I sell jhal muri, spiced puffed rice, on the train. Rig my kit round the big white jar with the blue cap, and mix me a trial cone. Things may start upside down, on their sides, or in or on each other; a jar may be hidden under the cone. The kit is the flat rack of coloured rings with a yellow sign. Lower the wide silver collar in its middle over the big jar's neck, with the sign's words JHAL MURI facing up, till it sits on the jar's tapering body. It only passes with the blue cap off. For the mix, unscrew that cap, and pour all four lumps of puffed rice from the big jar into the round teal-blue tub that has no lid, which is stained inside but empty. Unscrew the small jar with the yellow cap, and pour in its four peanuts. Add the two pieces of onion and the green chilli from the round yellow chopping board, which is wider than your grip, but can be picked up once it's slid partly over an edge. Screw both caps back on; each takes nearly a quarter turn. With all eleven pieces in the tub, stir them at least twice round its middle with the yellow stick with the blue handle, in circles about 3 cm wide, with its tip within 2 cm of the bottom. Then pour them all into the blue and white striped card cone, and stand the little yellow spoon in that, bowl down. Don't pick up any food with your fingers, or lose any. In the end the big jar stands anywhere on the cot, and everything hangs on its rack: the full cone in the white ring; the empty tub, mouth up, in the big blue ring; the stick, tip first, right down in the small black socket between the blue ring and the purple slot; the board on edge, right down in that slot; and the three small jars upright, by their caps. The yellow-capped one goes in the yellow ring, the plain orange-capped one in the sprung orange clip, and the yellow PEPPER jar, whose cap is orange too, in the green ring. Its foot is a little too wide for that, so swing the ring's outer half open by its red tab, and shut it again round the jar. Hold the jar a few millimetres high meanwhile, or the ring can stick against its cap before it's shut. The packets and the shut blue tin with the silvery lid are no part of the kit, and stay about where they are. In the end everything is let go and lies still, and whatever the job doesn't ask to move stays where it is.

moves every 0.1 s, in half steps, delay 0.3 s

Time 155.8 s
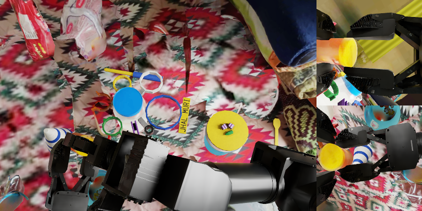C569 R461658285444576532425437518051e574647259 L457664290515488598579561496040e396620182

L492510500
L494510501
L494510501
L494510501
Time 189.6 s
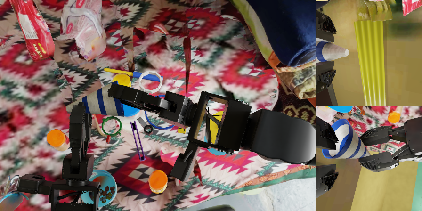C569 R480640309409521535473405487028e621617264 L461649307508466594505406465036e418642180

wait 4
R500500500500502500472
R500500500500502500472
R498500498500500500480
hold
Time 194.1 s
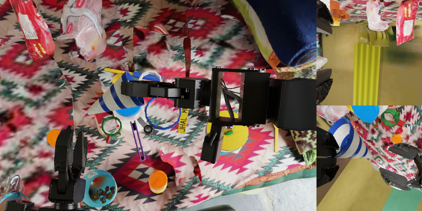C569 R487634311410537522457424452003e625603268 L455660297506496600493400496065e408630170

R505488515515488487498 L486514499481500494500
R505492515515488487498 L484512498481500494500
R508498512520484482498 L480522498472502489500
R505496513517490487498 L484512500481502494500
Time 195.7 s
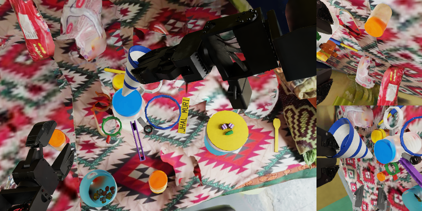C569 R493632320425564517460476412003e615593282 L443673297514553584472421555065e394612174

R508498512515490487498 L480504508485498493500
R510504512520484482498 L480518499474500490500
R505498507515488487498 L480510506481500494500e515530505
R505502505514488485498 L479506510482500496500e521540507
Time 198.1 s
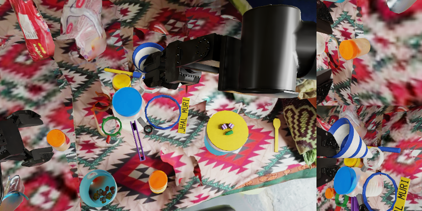C569 R497653328448581528495530405003e605590289 L430686297534589532461482591065e403631192

R501514496 L496504499496500499500
R500514498 L498504500494500499500
R500518498 L496504499494500499500
R500516500 L496504499494500499500
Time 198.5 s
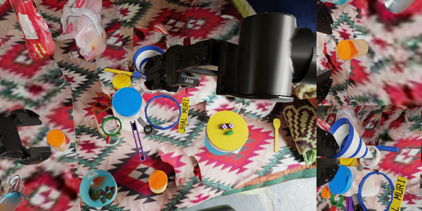C569 R497656328448581528496531405003e605592288 L429687297535590527461488591065e403631196

R500514500 L498506500495500497500
R500512500 L498506500495500497500
R500512500 L498504500
R500514500 L498504500494500499500
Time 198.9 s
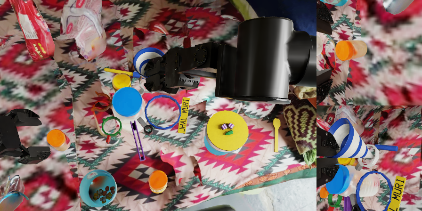C569 R497659328448581528496530405003e605593288 L428687297537590524461492592065e402631198

R500514498 L498504498494500499500
R500514498 L498504500494500499500
R500514500 L496506499
R500514500 L498504500494500499500
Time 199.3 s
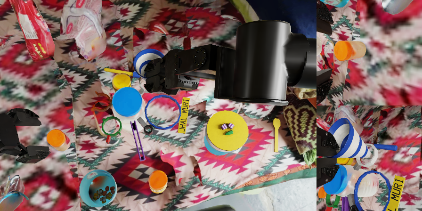C569 R497661328448581528496530405003e605594288 L427688297538590521461495592065e402631200

R500514498 L498504498495500497500
R500512498 L498504500
R500508500 L498504500
Le493492505
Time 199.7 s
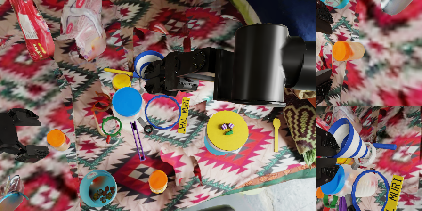C569 R497663328448581528496530405003e605594288 L427689297539591518461499592065e402631201

Le493492505
L497502497
hold
hold
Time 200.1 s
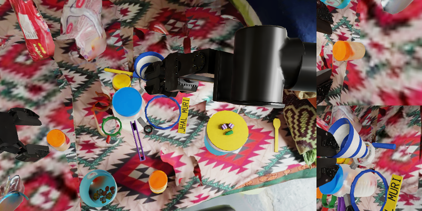C569 R497663328448581528496530405003e605595288 L427689297540590517461499592065e402630202

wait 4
R497498497497500497498
R495496497495498495498
R496492501
R501498506
R502506502
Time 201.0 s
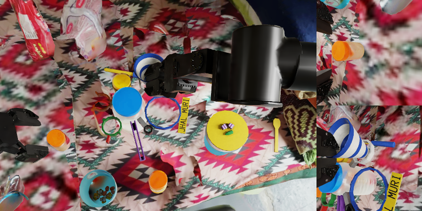C569 R497664326450583525498528404003e604595288 L427689297539590517461499592065e401630202

R500508502
R500510500
R500510500
R502506500
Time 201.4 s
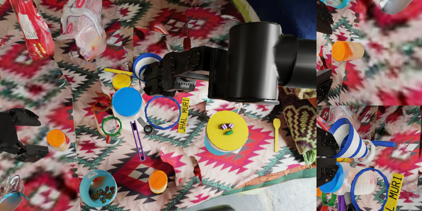C569 R497664327450583525498528404003e603594289 L427689297539590517461499592065e401630202

R502506502
R500508502
R502512500
R500510500
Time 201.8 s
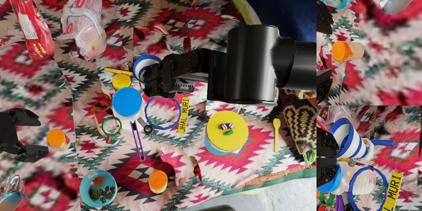C569 R496666327450583525498528404003e602595289 L427689297539590517461499592065e401630202

R500510500
R500508500
R500508500
R502508502
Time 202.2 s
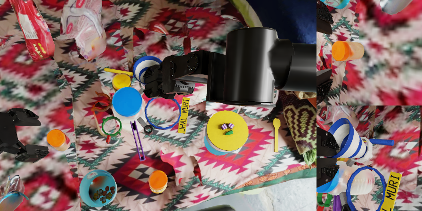C569 R496668327450583525498528404003e602596289 L427689297539590517461499592065e401630202

R502510500
R502512500
R500510500
R500508500
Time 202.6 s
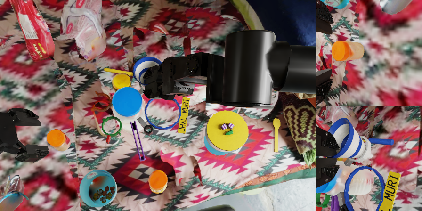C569 R496670327450583525498528404003e602597289 L427689297539590517461499592065e401630202

R500504500
hold
hold
hold
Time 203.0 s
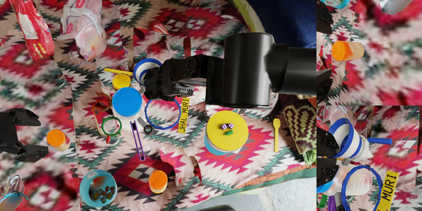C569 R497671327450583525498528404003e602597289 L427689297539590517461499592065e401630202

R500500500498500502516
R500500500498500500516
R502500500500500500513
R502500500500502500506
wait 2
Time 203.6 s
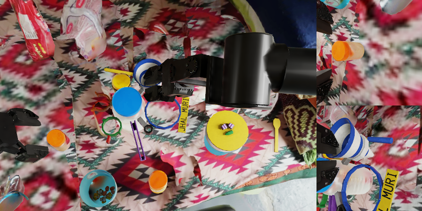C569 R496671327450583525498527404015e602597289 L427689297539590517461499592065e401630202

hold
hold
hold
hold
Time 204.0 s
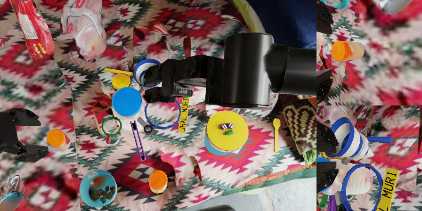C569 R496671327450583525497527404017e602598288 L427689297539590517461499592065e401630202

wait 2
R505490497500498500540 L504506501
R512480492500498500540 L506514501
R516474493500500500540 L508520502498500500500
R514472493500500500524 L510522502
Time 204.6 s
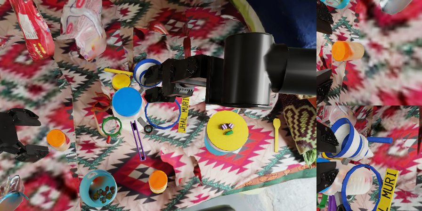C569 R497671327450583524498527404025e603597288 L427689297539590517461499592065e402630202

R514472493502500500513 L511520505
R514472493502500500506 L509518506
R510480494 L507514506
R505486489500498500500 L505510505
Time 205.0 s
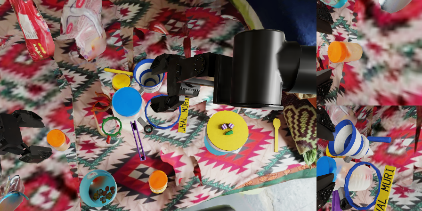C569 R500667325450583524498527404064e605595287 L428693297539591516461501592065e402631202

R505492479498498498500 L507510506
R506492473497498497500 L507512504
R504490474 L507512504
R505490477498498500500 L507512504
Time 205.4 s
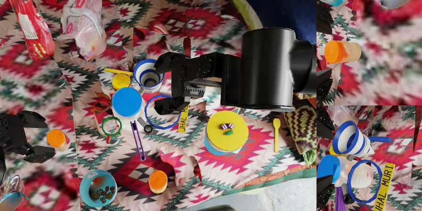C569 R502664321450584523498526403068e608594286 L429696298539591516461501592065e404632203

R506492473496498499500 L507512504
R506494475497498497500 L507510504
R503494476498498498500 L503506505
R501496476496498499500 L503502505
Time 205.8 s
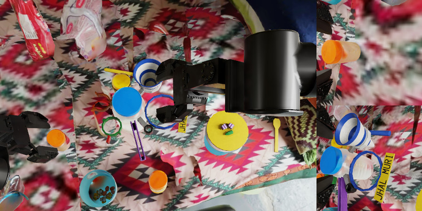C569 R503663315451585520500523403068e608593286 L430698298539591516461501592065e404633203

R500498471
R502498472497498497500
R503500470497496497500
R500498473496496499500
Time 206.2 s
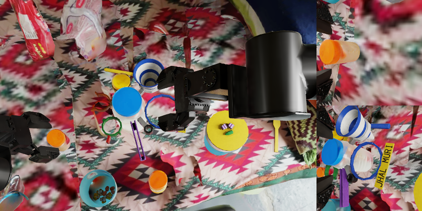C569 R503662310451586518501521402068e609593286 L431699298539591516461501592065e405633203

R502498472
R504500474497498497500
R502500472
R500498473496498499500
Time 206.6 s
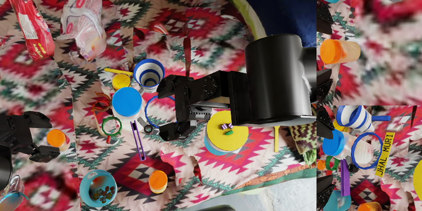C569 R504662304452587514504518402068e608593286 L431699299539590516461500592065e405633204

R501500469496496499500
R503502470497498497500
R503502470497498497500
R500500471496496499500
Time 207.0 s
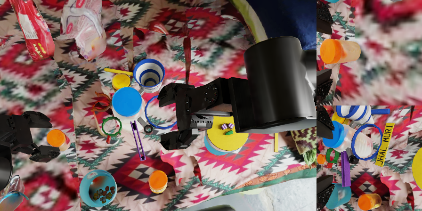C569 R504662299453588511505515401068e608593286 L431699299539590516461500592065e405633204

R500500471496496499500
R502500472496498499500e497486503
R502508474496498499500e497488503
R502514480
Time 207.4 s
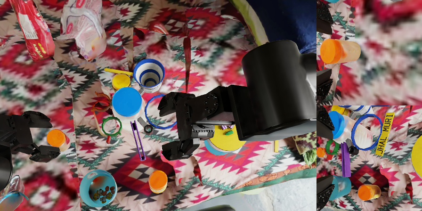C569 R505662292455589507507512401068e608593287 L431699299539590516461500592065e405634204

R503518478497498497500
R502520474
R500520473497498497500
R502520472
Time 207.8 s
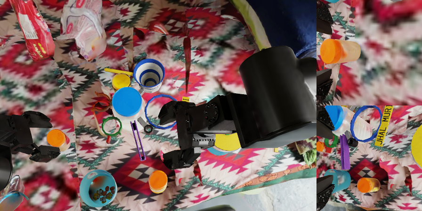C569 R505664287455589505509510401068e607593287 L431699299539590516461500592065e405634204

R502520474496498499500
R503524476
R500526482496498499500
R502526482e498504502
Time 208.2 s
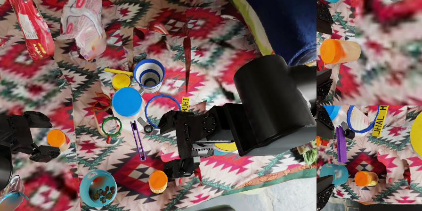C569 R506668283457590503510508401068e607595287 L431699299539590516461500592065e405634204

R500526482496498499500
R502526484
R502526484496498499500
R500528482
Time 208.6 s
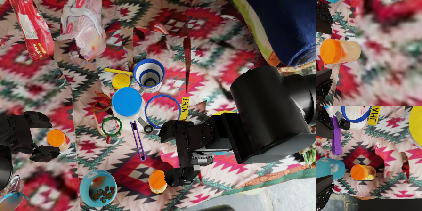C569 R506673279457590501511506401068e607597286 L431699299539590516461500592065e405634204

R500526482
R501516488
R500514490498500500500
R498516489
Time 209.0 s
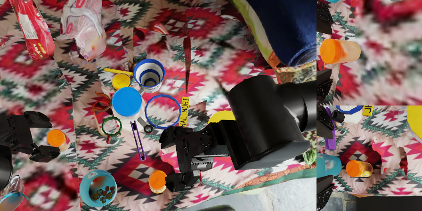C569 R506678276458591499512504401068e606599286 L431699299539590516461500592065e405634204

R499520487497498497500
R501518488
R500516492
R502516490
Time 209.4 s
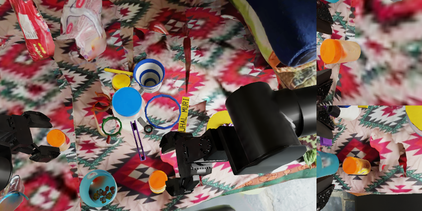C569 R506681274458591497512503401068e606601286 L431699299539590516461500592065e405634204

R500514492
R500512492
R500510492
R499510494498500500500
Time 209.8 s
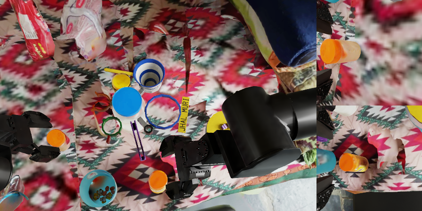C569 R507684273459591497513503401068e605602286 L431699299539590516461500592065e405634204

R497510493
R497510493
R499510494
R499510494498498500500
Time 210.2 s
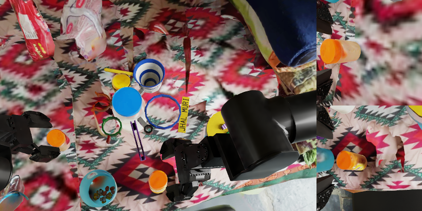C569 R507686272459591497513502401068e605603285 L431699299539590516461500592065e405634204

R499510494
R499508494
R499510494
R499510494
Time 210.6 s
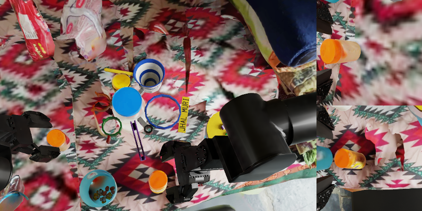C569 R507687270459591496514501401068e605604285 L431699299539590516461500592065e405634204

R499508496
R498504498
hold
hold
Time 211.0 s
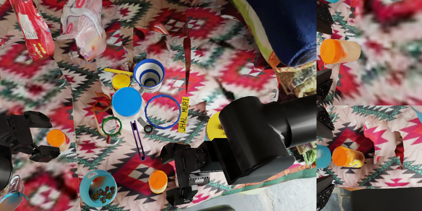C569 R507689269460591495514501401068e605605285 L431699299539590516461500592065e405634204

hold
L500500500500500502460
L500500500500500502460
L500500498500502500460
L500500498500500500460
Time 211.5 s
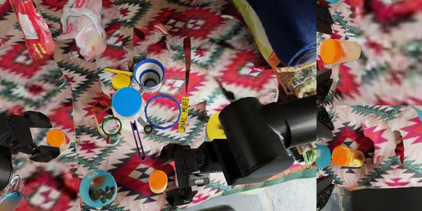C569 R507689269460591495514501401068e605605285 L431699299539591516461500592061e405633204

L500500498498500500460
L500500498498500500460
hold
hold
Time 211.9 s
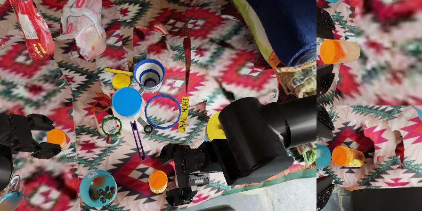C569 R507689269459591495514501401068e604605285 L431699299539591516461500592048e405633204

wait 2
L502468502
L505434507
L514426528504504501490
L523436542503508503490
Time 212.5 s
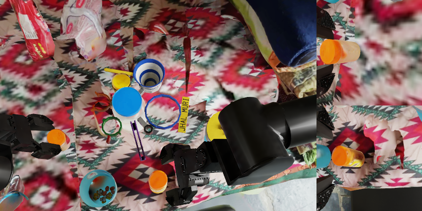C569 R507689269459591495514501401068e604605285 L431698298539591515461501592048e405633205

L538458552502510502490
L544470559500510500490
L540480552500510500490e504480564
L540480550502510502490e502474562
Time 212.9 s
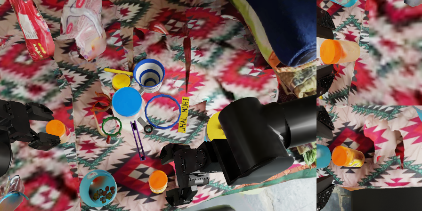C569 R507689269459591495514501401068e604605285 L435686303539591514464501593048e404631211

L535482545500508502490
L534486540500508500490
L525490532500506500490
L521492523e504484530
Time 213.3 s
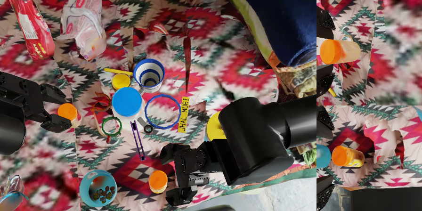C569 R507689269459591495514501401068e604605285 L444682314540591510471501596048e406628224

L521492517500504502490e499482524
L518494512
L514496511
L515496507
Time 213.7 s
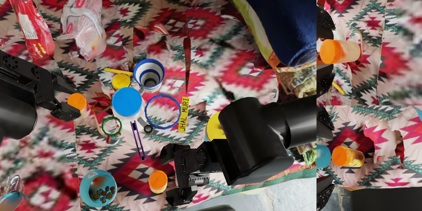C569 R507689269459591495514501401068e604605285 L450681319540591509475502597048e409627231

L512496509500502500490
L512496509
L512496509e499490512
L507498506e496488507
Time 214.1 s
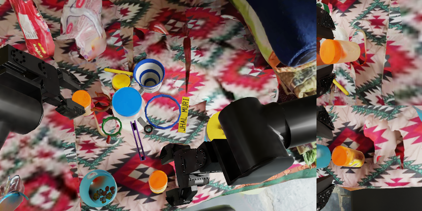C569 R507689269459591495514501401068e604605285 L452680321539592508476502597048e410625234

hold
L496500501
hold
hold
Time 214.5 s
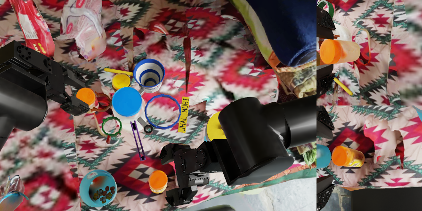C569 R507689269459591495514501401068e604605285 L454680322540591508477502597048e410624236

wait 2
L510500494
L522502486502496500490
L530504486
L529506488
L528504494
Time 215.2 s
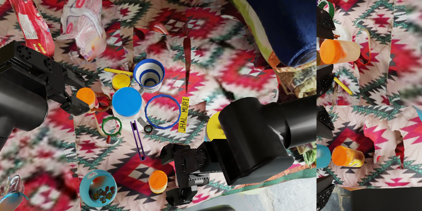C569 R507689269459591495514501401068e604605285 L456679322539591509475501597048e411625236

L528502494
L528504492
L526504494
L524504493
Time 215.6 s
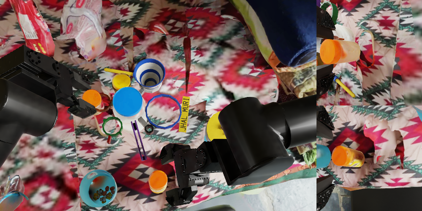C569 R507689269459591495514501401068e604605285 L460679321538592510474500596048e412626236

L522504495
L515502495
L511504496
L507508497
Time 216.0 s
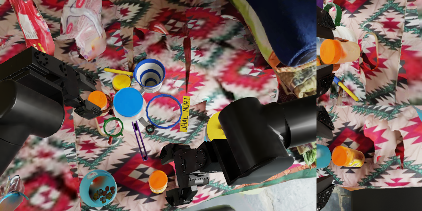C569 R507689269459591495514501401068e604605285 L463680320539592510474501597048e413627236

L504506499
L504504499
L504502499
L504502499
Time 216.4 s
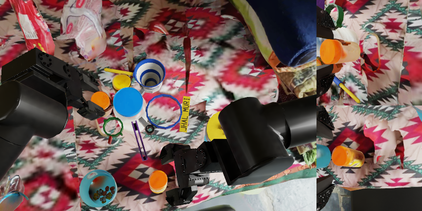C569 R507689269459591495514501401068e604605285 L465680320539592510474501597048e413627236

hold
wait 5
L500500500500500500514
L500500500500500500512
L500500500500500500510
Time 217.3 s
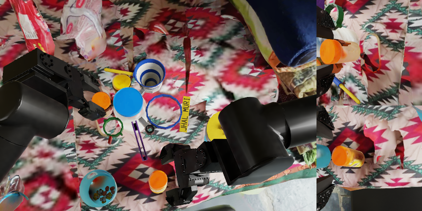C569 R507689269459591495514501401068e604605285 L465681319539592509475501597048e414627236

L500500500500500500505
hold
hold
hold
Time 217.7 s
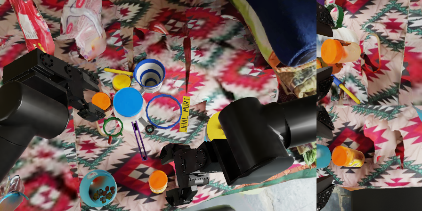C569 R507689269459591495514501401068e604605285 L465681320539592509475501597058e413627236

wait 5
L485470495502502500500
L470440489503502503500
L456438486508506508500
L460450485513512513500
L463476473516520518500
L466490470520524521500e448466458
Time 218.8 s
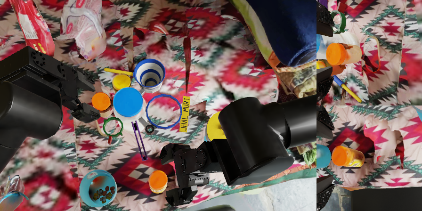C569 R507689269459591495514501401068e604605285 L461673317538592511477498597059e409624234

L465502463519524523500e447464451
L466500460519526523500
L467498464521526523500
L468504460519524523500
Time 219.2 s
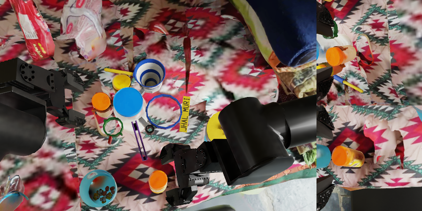C569 R507689269459591495514501401068e604605285 L455669313528594517491485598059e401619228

L474506461517524522500
L475504464517526522500
L481504467519526523500
L483504467519524523500
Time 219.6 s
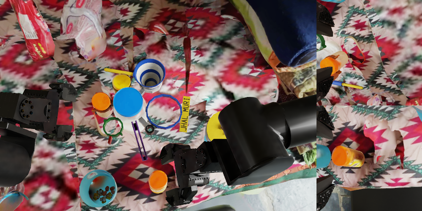C569 R507689269459591495514501401068e604605285 L450669306517594528513470594059e394613217

L487504466519526523500
L487504466519526523500
L487504466517524522500
L489506467517524522500
